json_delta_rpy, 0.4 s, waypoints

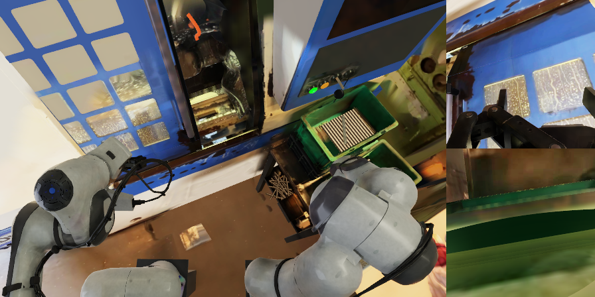R 316 -513 19, 3 10 -99, 90 44 7, 68. L 351 260 391, 49 0 -87, 2 100 1, 88. Camera 76 -40 1143, 38 2 -93, 1 -100 -1

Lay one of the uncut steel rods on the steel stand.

{"right": {"position": {"x": 8.3, "y": -12.2, "z": 35.1}, "rotation": {"roll": 0.0, "pitch": 0.6, "yaw": -2.3}, "grip": 0.76}}
